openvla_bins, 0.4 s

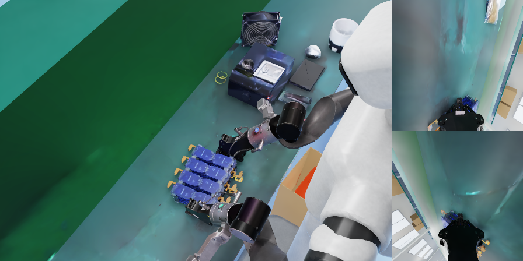R 64 66 1210, -64 34 68, 69 65 32, 0. L -16 207 1110, -51 10 86, -72 -60 -35, 0. Camera 1040, -1 -58 -82

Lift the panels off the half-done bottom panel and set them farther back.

127 131 125 128 127 127 0 130 125 130 128 129 128 0
